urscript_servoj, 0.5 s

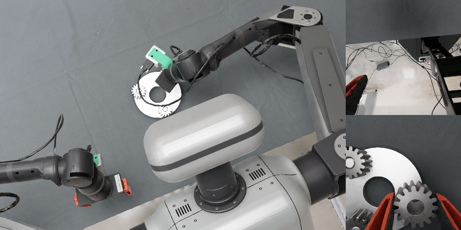R joints 17 156 -60 -43 -85 69, 386 -41 64, 29 17 -94, 50 -87 -1, 42. L joints -28 129 -19 -1 87 -102, 129 229 166, -29 -4 -96, -11 -99 7, 97. Camera 67 83 1316, 16 -7 -98, -40 -92 0
servoj([0.2888, 2.7313, -1.0461, -0.7583, -1.4914, 1.1985]) # right
rq_move(146) # right
servoj([-0.4943, 2.2526, -0.3289, -0.0211, 1.5194, -1.7753]) # left
rq_move(0) # left

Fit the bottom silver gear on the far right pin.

servoj([0.2750, 2.7266, -1.0546, -0.7666, -1.4834, 1.1838]) # right
rq_move(183) # right
